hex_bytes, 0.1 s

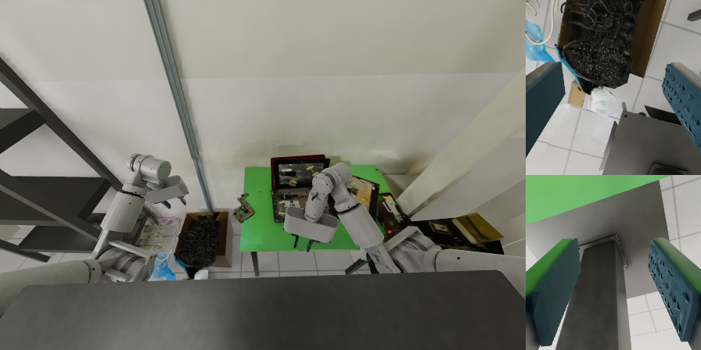R 139 689 248, -5 99 -16, 95 0 -30, 39. L -399 683 436, -4 99 16, 96 -1 29, 58. Base. Camera 772, -1 75 66, 100 1 0

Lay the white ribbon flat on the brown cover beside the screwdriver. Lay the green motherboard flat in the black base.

80080080080080080093680080080080080080061880B7CA800
